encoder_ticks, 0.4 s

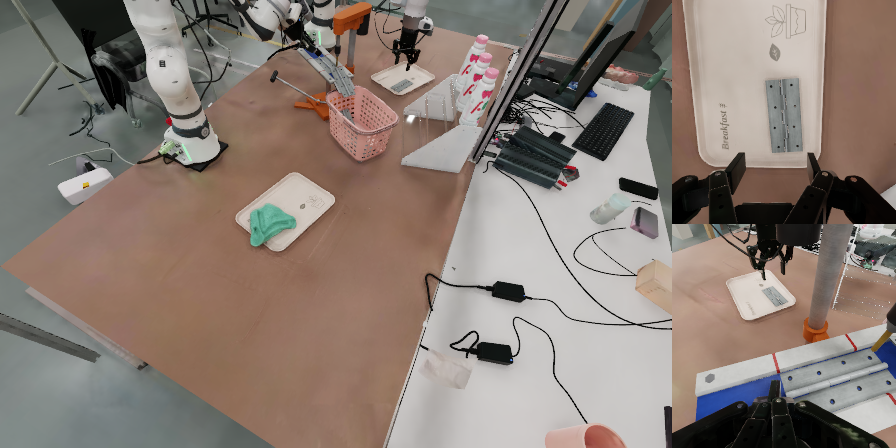R joints 44 4 26 -135 -88 157 109, 218 43 217, 54 45 -71, 64 -77 0, 0. L joints -21 16 1 -126 1 141 -88, 522 334 115, 0 1 -100, 92 -38 0, 68. Camera 845 -1154 858, -22 54 -81, 90 44 5
2553,2092,2349,514,1051,3838,3291,0,1804,2228,2055,619,2057,3653,1042,68

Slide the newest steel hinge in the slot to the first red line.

2553,2092,2349,514,1051,3838,3291,0,1806,2267,2061,635,2051,3679,1021,68
